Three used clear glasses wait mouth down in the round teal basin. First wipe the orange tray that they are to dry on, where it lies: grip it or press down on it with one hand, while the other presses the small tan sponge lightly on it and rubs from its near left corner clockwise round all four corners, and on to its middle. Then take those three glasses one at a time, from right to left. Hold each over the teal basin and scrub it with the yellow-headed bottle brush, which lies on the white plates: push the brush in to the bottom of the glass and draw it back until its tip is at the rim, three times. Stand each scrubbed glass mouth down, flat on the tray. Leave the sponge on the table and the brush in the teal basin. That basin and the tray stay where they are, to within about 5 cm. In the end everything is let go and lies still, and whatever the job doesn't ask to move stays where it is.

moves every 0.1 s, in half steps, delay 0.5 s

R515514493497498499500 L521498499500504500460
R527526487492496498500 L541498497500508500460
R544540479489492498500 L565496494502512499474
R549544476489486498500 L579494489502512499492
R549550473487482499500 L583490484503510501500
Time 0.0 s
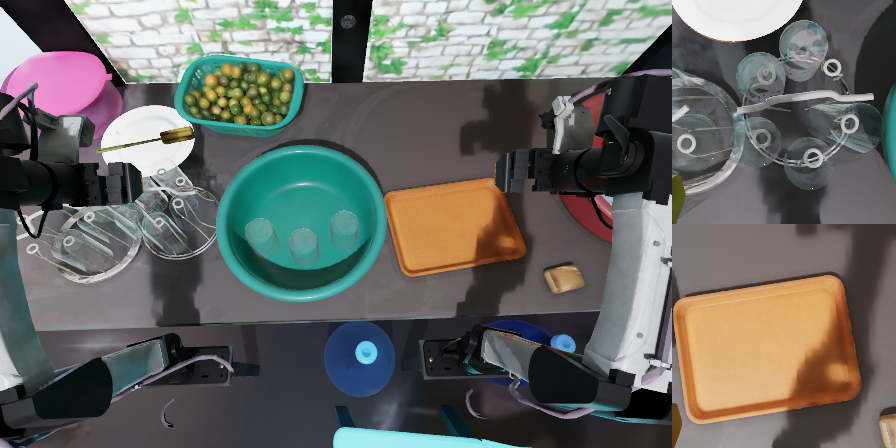C567 R582630328499586550600500501094 L402630324497587549600500506094

R547548474487480499500 L582486483504510499500
R549550476487478499500 L577488483504508499500
R550554477487478499500 L576488484504506499500
R550556477488478500500 L576486484504506499500
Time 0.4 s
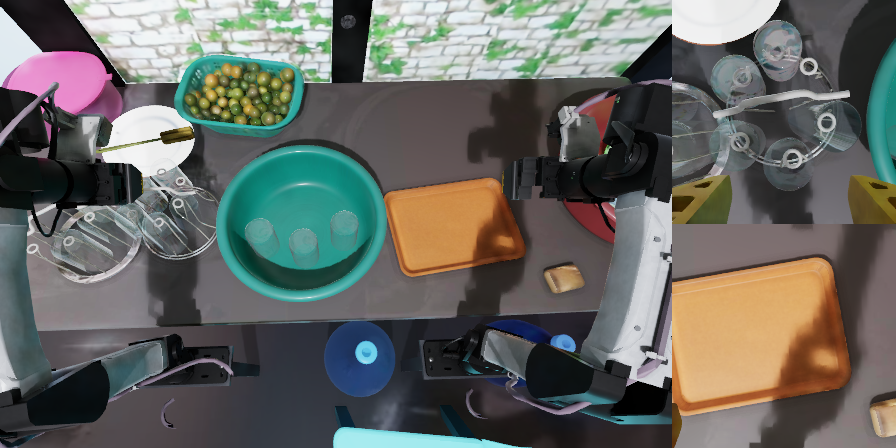C567 R588636325501589545600499500094 L409630325501588548600499499049

R552554478488478500500 L577486486504506499500
R555552481490478499500 L574484490504506499500
R556552483489478498500 L578480495506506498500
R555554481489478498500 L577480498507508500500
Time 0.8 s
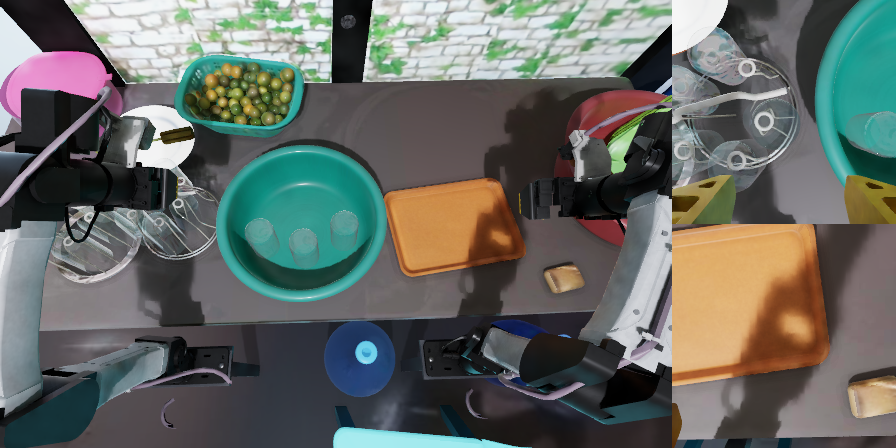C567 R599646319500594535600498505094 L427630323507587548599499487048

R558554479488480496500 L577478498506508498500
R560554475487480494500 L578478499508508497500
R562554474485482495500 L580478498508508497500
R559552474485482495500 L575480499508508497500
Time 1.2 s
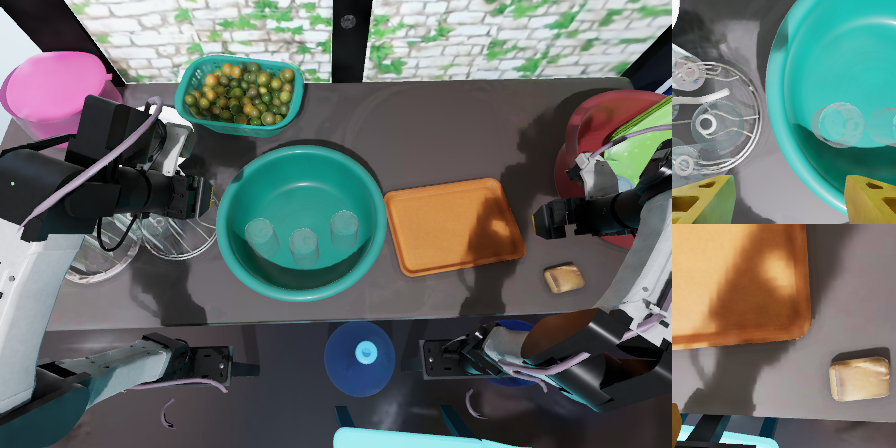C567 R607654314497596527599500510094 L440630321511588547598499479048

R545538481490486495500 L552480502508502497500
R537532483492486495500 L543480503508502497500
R535528487492488495500 L540478503508502497500
R533530485493490497500 L540478500508504497500
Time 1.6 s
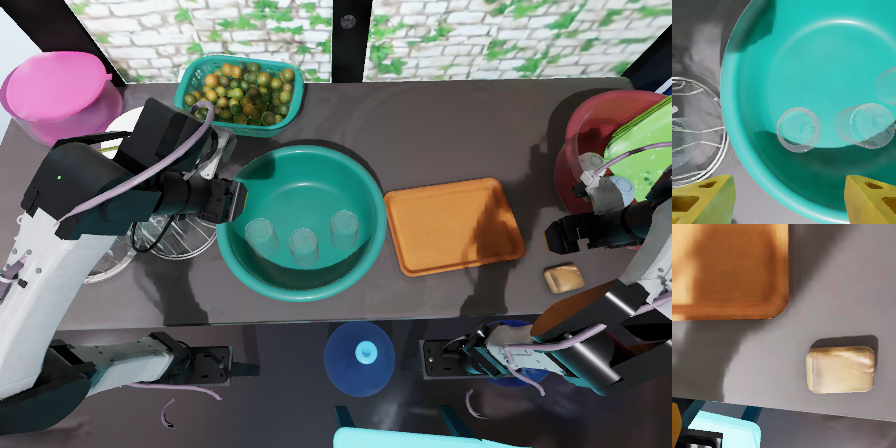C567 R616663310496598519599501517094 L454629320515588546596499471048

R530528488492492498500 L534482502506502498500
R526520488493494497500 L527482501506502498500
R523516492496494498500 L523484502505502497500
R522514493498496497500 L522484500505502497500
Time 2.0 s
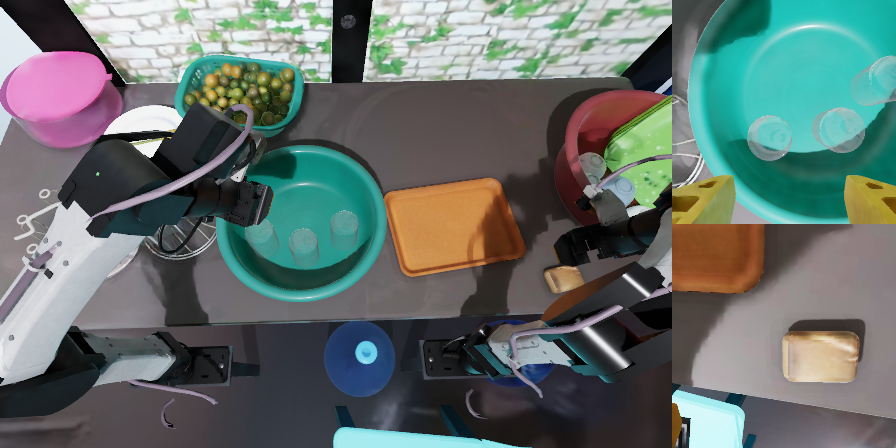C567 R623669307496599513597501523094 L464629319517587546594499466048

R520514494496496498500 L522482500505502497500
R520516494496496498500 L524482501506502498500
R520516494 L520484501506502498500
R516512495 L513486501
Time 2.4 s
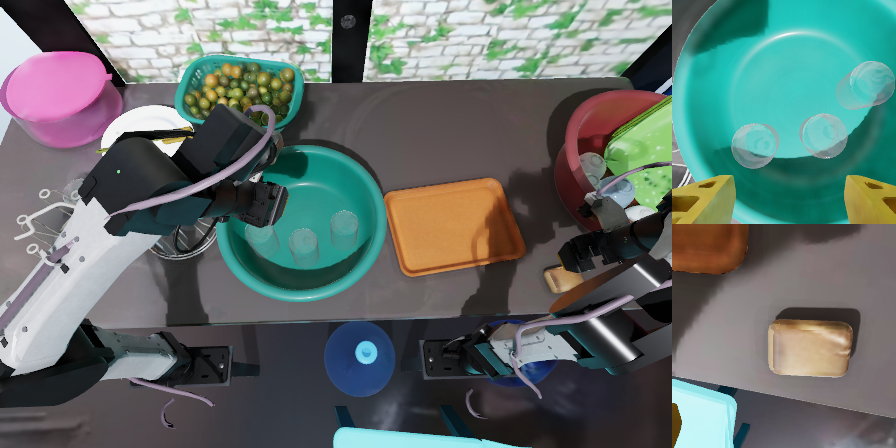C567 R627673305496600509597502526094 L469628319518587546593499463048

R509508496 L508486502
R506506498 L506484501
R507504500 L506484501
R507504500 L505484504
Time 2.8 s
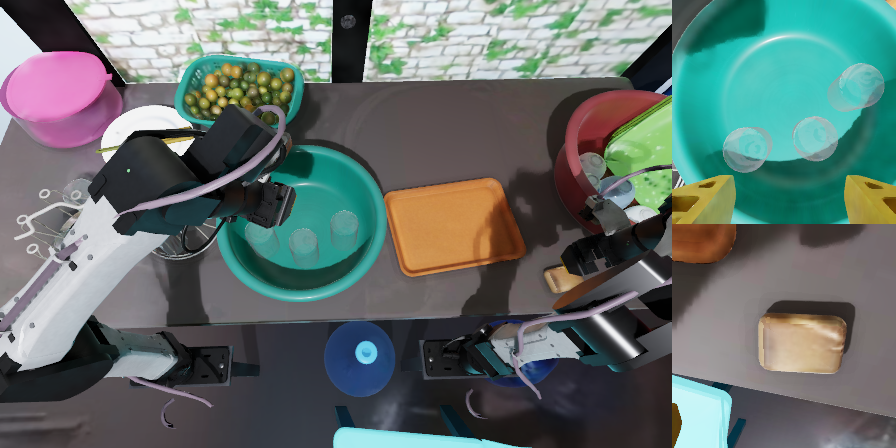C567 R629675304496600507596502527094 L472628318520587546592499462048

R507504500 L505484504
R506504498 L504488502
R504502499 L503494501
hold
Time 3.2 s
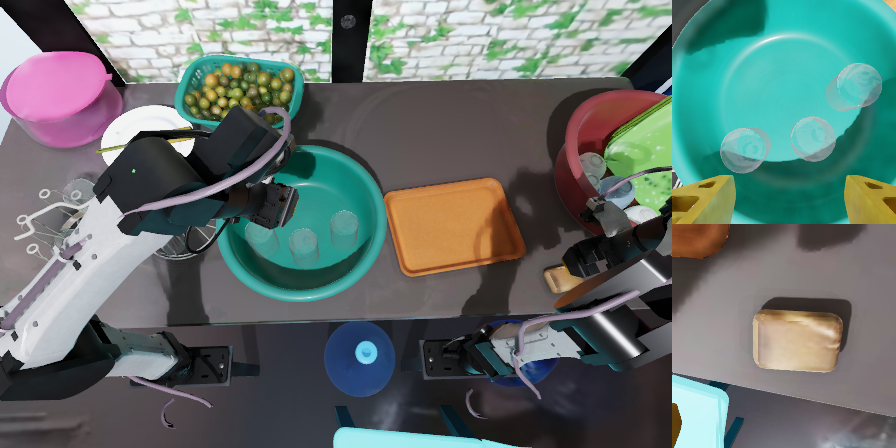C567 R630675304497600507596501527094 L473628318520587545592500461048

hold
hold
hold
hold
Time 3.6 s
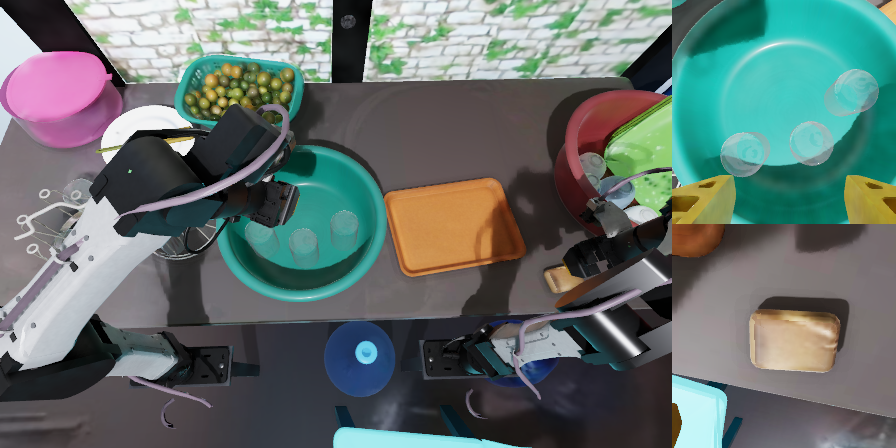C567 R631676303497600507596501528094 L474626319520586547592499461048

R497512499 L518506498502500499460
R496522498 L536512496505502497460
R492542495498502501500 L558522493508502495476
R491552494498504501500 L566538491508500497495
R488554493498506501500 L564546489506498501500
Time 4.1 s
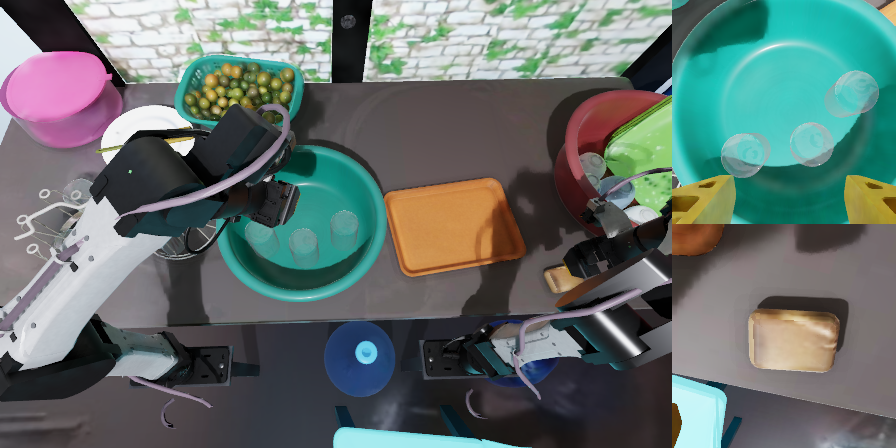C567 R631676303497600507596501528094 L474626319520586548592500462048

R491558494497506502500 L564548492507498500500
R494560494498508504500 L566548495509496499500
R495562496498508504500 L561548494508496502500
R497562495498510504500 L561548494508496502500
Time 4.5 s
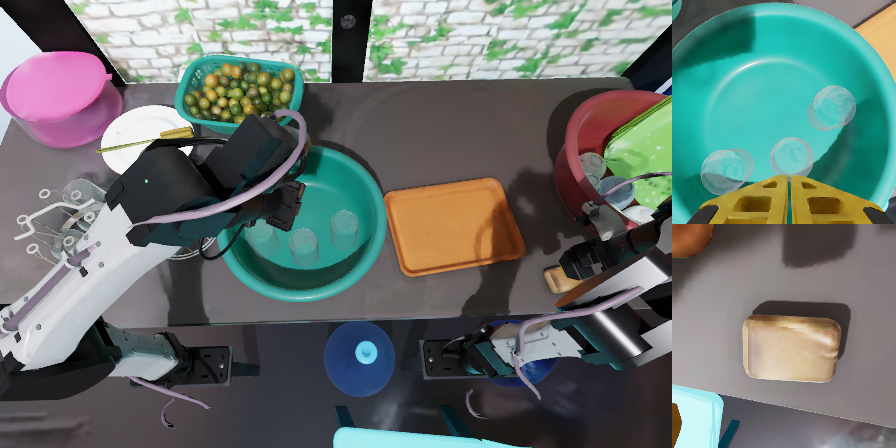C567 R631681304498600507596500528094 L482626318526582552591497459000

R502562496499510503500 L563550495510498501500
R504558495499510503500 L559546495510498501500
R499540496498508504500 L534540497506496506500
R496518498498506504500 L526536500506496506500
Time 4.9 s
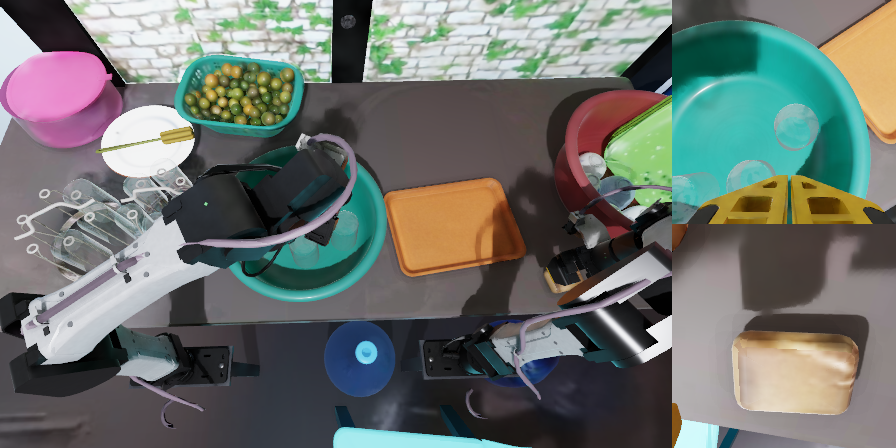C567 R631691303498600507596500527094 L496631316530577556590496457000

R497504499 L524530501507496503500
L526530500
L521534499503498505500
L517532501
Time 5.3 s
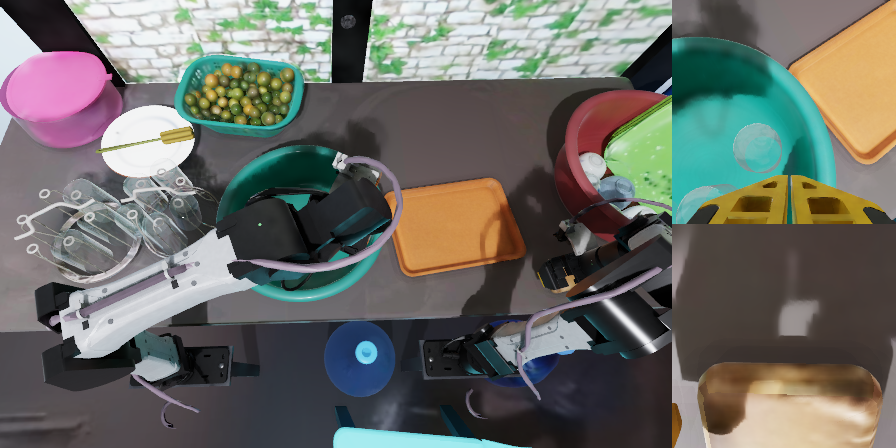C567 R632702303498600507597500524094 L508635314533573560589496455000

L512526500502500503500
L510524501
L510526501502500503500
L512528500
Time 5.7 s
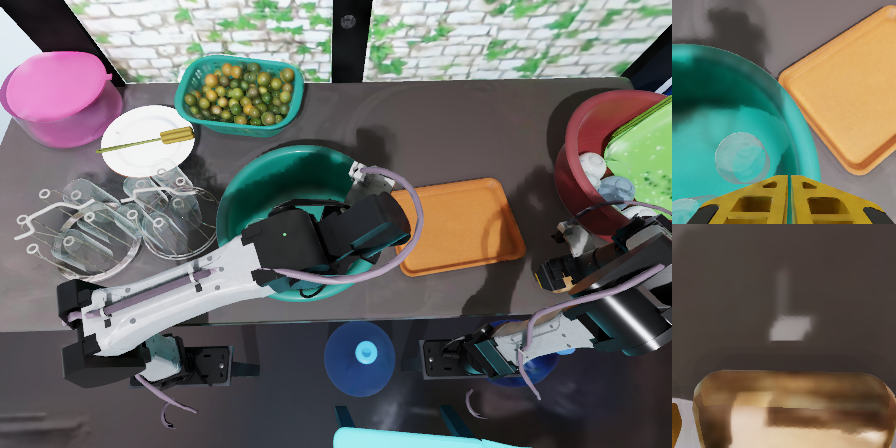C567 R631703302497600506597501523094 L513637314533571562590497456000

L509528499
L504528499502498506500
L500524500502498506500
L496520501
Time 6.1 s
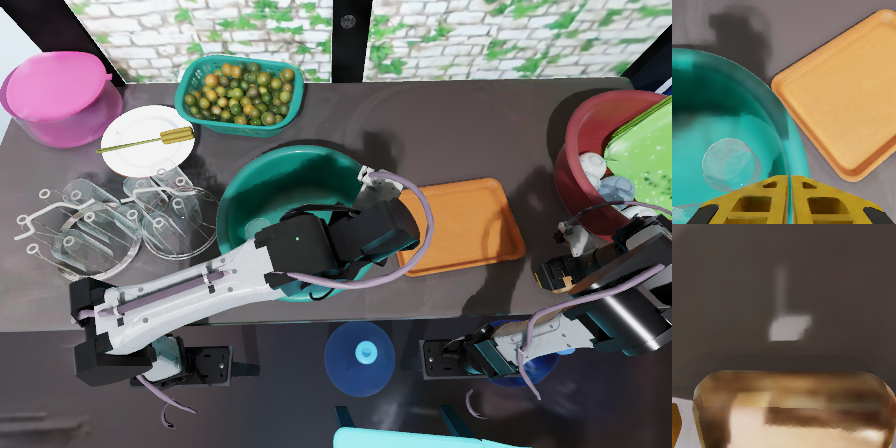C567 R631703302497600506598501522094 L517638314535569563589496456000

L494520502
L494520502
L494520502
L496518501
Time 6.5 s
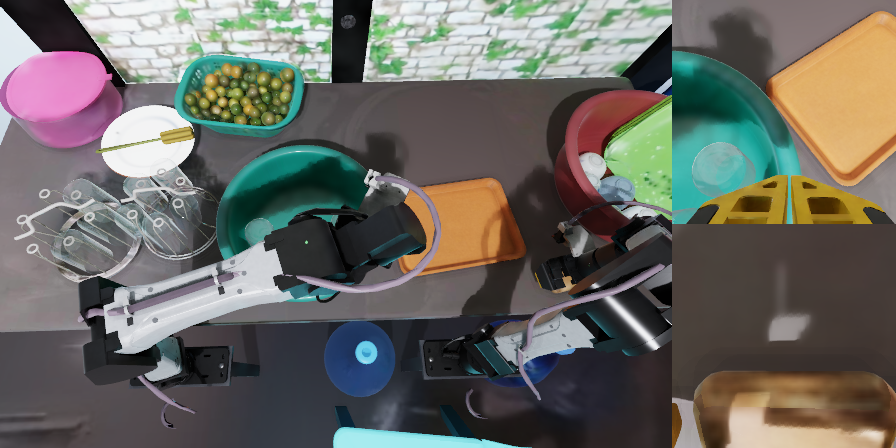C567 R631703302497600506598501521094 L519640313535568564589496455000

L498512501
L498506501
hold
hold
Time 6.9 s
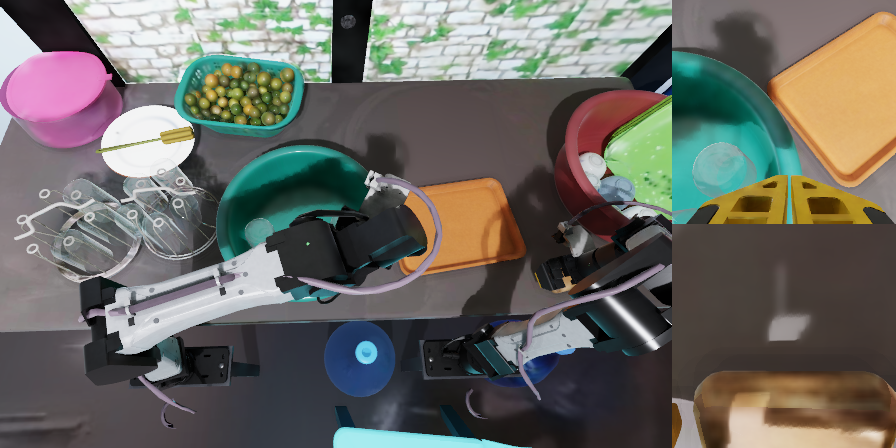C567 R631703302497600506598501521094 L519640313534568565590497456000

hold
hold
R500500500500500500460
R500500500500500500460
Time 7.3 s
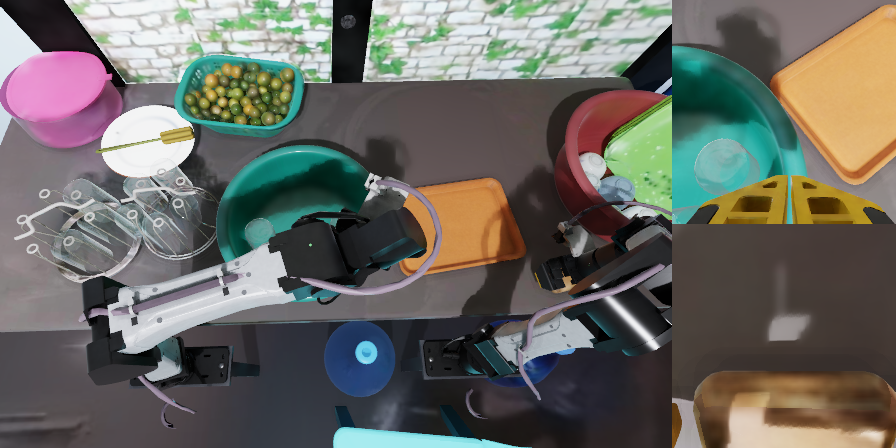C567 R631703302497600506598501521094 L518642313533569565590499456000

R500500500500500500460
R500500500500500500460
R500500500500500500460
R500500500500500500460
hold
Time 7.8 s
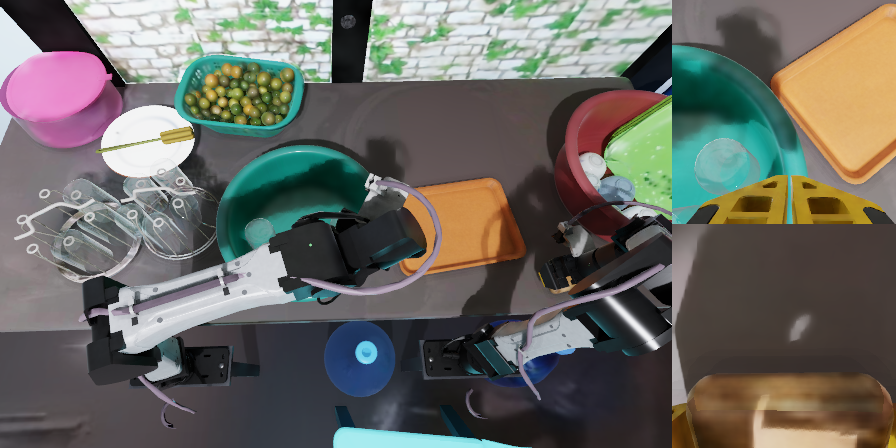C567 R631703302497600506598501521075 L518642313533569565590499456000

hold
R500478500
R500454500
R482436509
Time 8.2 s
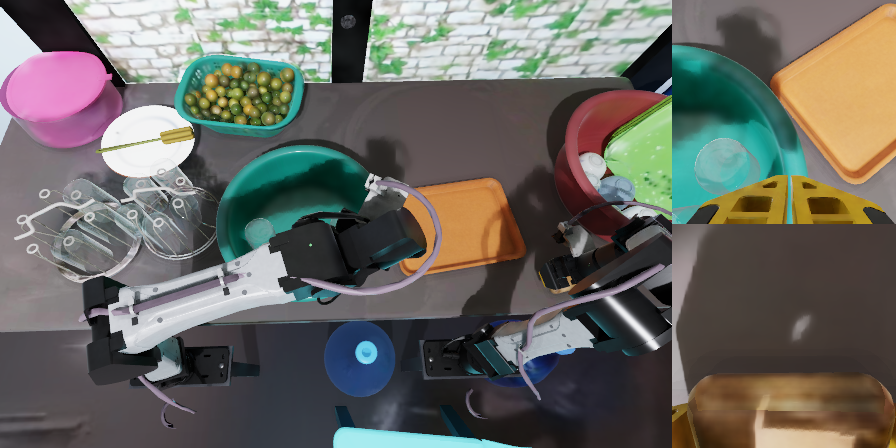C567 R631703302497600506598502521075 L518642313533569565590499456000

R475420524506500491490
R474422529508502487490
R460444531508504490490 L509510496
R445466529506504491490 L518520491503502498500
R424482523504506495490 L523530485
R438490511501506497490 L516528485
R443492511501508497490 L527536480506502498500
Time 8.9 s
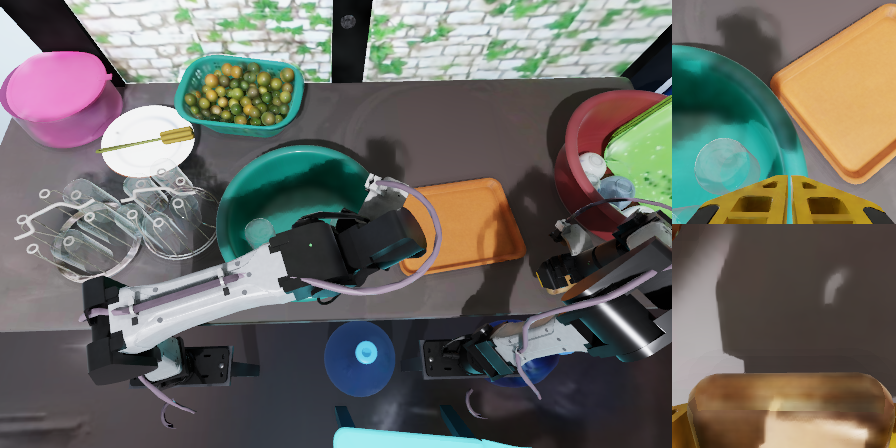C567 R626697301494600504597505522075 L518642313533569565590499456000

R435492514501508497490 L539546475508502495500
R421492518502508496490 L545564466509502499500
R445490514502510496490 L531552475506500501500
R448492515502512496490 L529552479507500500500
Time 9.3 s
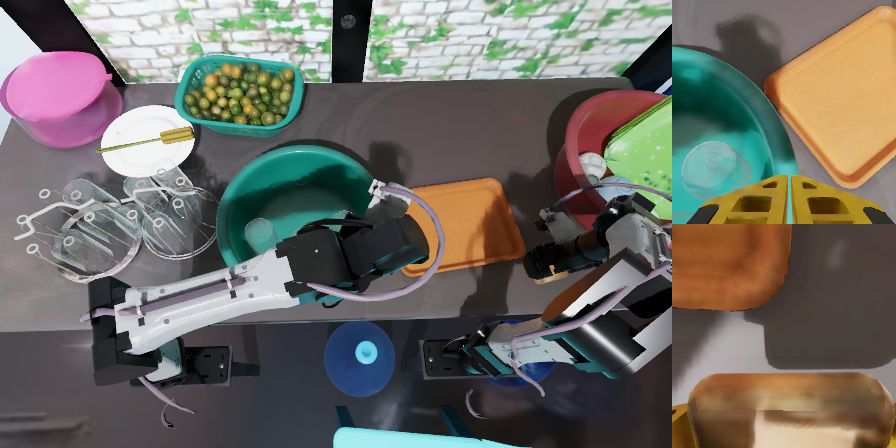C567 R616693306496600506597502523075 L521645313534568565589498455000

R439494516502510496490 L535550480509500496500
R422494520503508498490 L543560474512502497500
R448490515505510497490 L531554478508500502500
R448492515505512497490 L528558484508500505500
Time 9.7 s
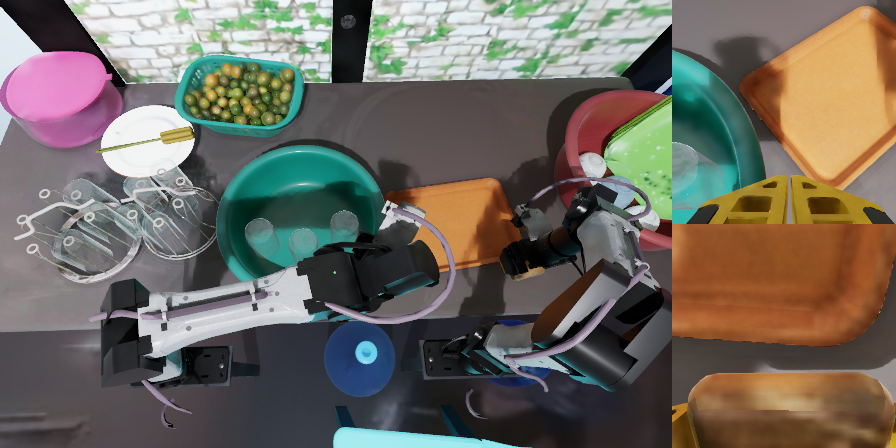C567 R604693308496600505597503524075 L528652309538564567588497453000

R437494517505512497490 L535554492511500498500
R422494520503510498490 L541566490512502497500
R446494516503512498490 L524560489508502505500
R446494516505512497490 L522564497509504506500
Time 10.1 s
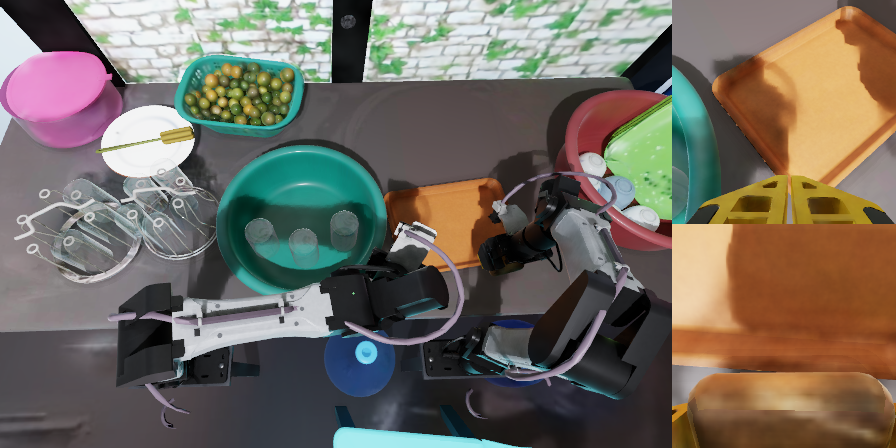C567 R591694310496600504597503523075 L535662305541559570587497451000

R438494519505512497490 L532558505512504500500
R422496520503510498490 L536572508513504501500
R448496515503512498490 L519566504509504511500
R448498519503512498490 L519568507509504511500
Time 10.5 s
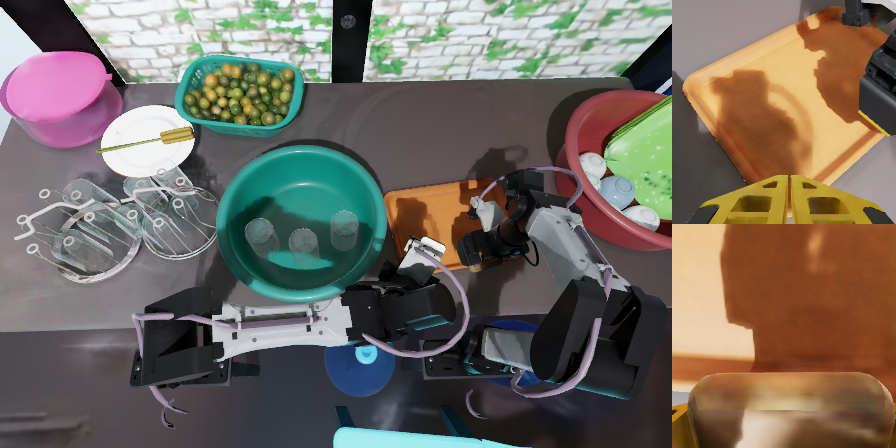C567 R581694313497600504597502523075 L541669304543553573587495451000

R438498526503512498490 L528562510511504502500
R427498531503510498490 L531570515511504502500
R444492532506510498490 L520566513508504509500
R464504528507510500490 L513552513505502508500
